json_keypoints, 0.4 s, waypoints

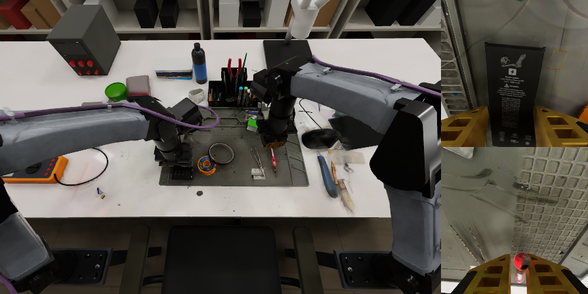R 332 -153 31, -23 0 -97, 12 -99 -2, 9. L 279 138 13, 0 0 -100, 0 -100 0, 36. Camera 61 -3 542, 46 2 -89, 1 -100 -1
{"right": {"points": [359.6, -152.9, 147.5, 330.3, -139.1, 31.0, 333.8, -167.7, 30.3]}, "left": {"points": [279.0, 137.2, 132.7, 278.4, 109.6, 12.6, 278.6, 165.7, 12.8]}}

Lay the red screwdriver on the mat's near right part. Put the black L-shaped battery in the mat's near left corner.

{"right": {"points": [352.1, -151.0, 128.0, 316.1, -147.6, 13.2, 318.9, -167.4, 13.5]}, "left": {"points": [278.6, 137.9, 126.7, 278.2, 117.3, 6.4, 278.4, 161.1, 6.9]}}
